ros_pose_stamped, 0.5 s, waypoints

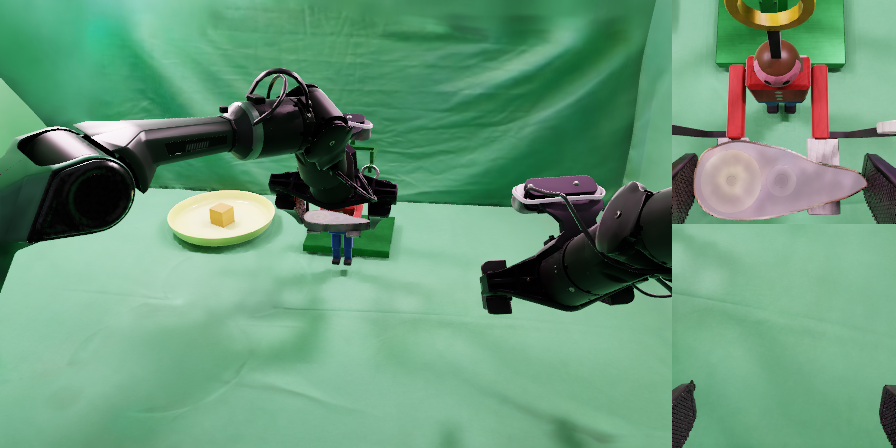R 312 -229 128, 67 19 -72, 27 -96 0, 99. L 464 15 125, 52 1 -85, -1 -100 -2, 92. Camera -273 -99 511, 87 14 -47, 16 -99 0
right_pose: {position: {x: 0.3124, y: -0.2293, z: 0.1283}, orientation: {x: -0.919, y: -0.128, z: -0.370, w: 0.052}}
right_gripper: {position: 0.0993}
left_pose: {position: {x: 0.4637, y: 0.0151, z: 0.1248}, orientation: {x: -0.963, y: 0.007, z: -0.270, w: 0.007}}
left_gripper: {position: 0.0920}

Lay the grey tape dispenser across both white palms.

right_pose: {position: {x: 0.3124, y: -0.2292, z: 0.1283}, orientation: {x: -0.919, y: -0.128, z: -0.370, w: 0.052}}
right_gripper: {position: 0.0998}
left_pose: {position: {x: 0.4627, y: 0.0154, z: 0.1250}, orientation: {x: -0.962, y: 0.007, z: -0.271, w: 0.007}}
left_gripper: {position: 0.0998}
